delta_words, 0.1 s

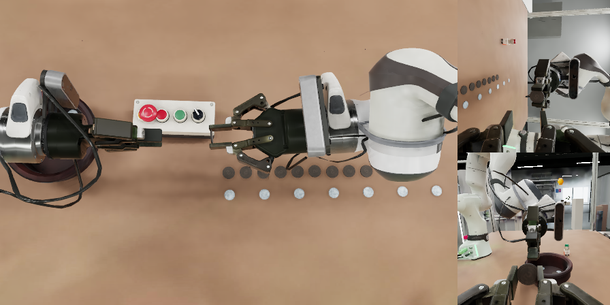R -8 639 147, -99 8 -5, -5 1 100, 28. L -112 641 144, 99 13 1, 13 -99 1, 38. Camera 892, 2 98 18, 100 -2 0

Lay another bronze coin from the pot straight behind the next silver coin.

R right 47 down 5 near 8 cw 1 tipright 9 close 28 L left 35 up 2 near 1 tipnear 1 cw 1 tipleft 8 open 1
